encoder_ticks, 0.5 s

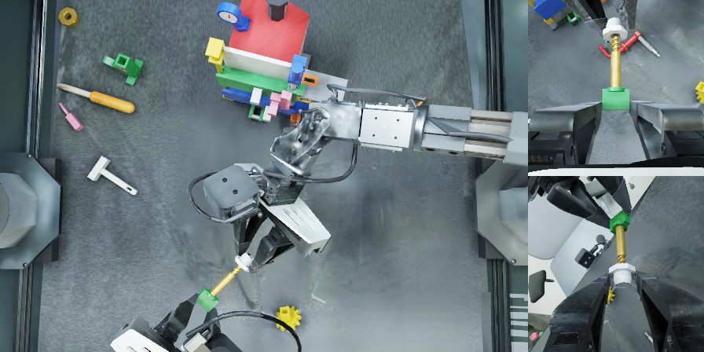R joints -13 17 9 70 64 -75, -67 26 192, -77 43 -47, 63 60 -49, 23. L joints -37 14 -1 35 87 -82, -132 88 194, 53 -23 -81, -69 -68 -26, 25. Camera 2 -2 719, 8 1 -100, -1 -100 -1
1900,2246,2154,2845,2781,1200,23,1630,2208,2038,2441,3037,1117,25

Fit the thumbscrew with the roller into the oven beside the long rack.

1906,2248,2150,2846,2775,1210,0,1627,2210,2036,2441,3039,1114,0
